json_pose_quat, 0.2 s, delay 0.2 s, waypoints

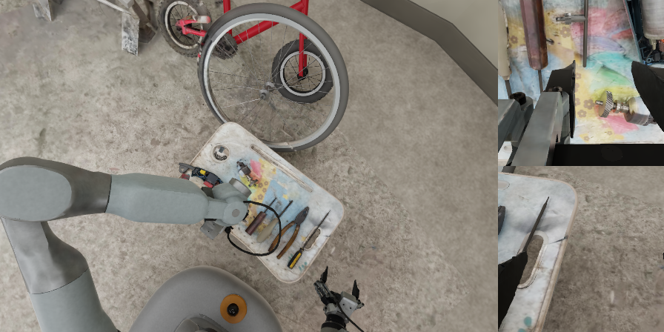R 415 -213 141, 80 11 -59, 13 -99 0, 92. L 402 177 151, 7 -1 -100, 10 99 0, 38. Camera 361 103 1080, 19 13 -97, 55 -83 0
{"right": {"position": [0.415, -0.213, 0.141], "rotation": [0.031, -0.890, -0.059, -0.452], "gripper": 0.092}, "left": {"position": [0.402, 0.177, 0.151], "rotation": [0.035, 0.051, 0.998, -0.004], "gripper": 0.038}}

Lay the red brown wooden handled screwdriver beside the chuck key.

{"left": {"position": [0.400, 0.178, 0.151], "rotation": [0.037, 0.053, 0.998, -0.001], "gripper": 0.039}}
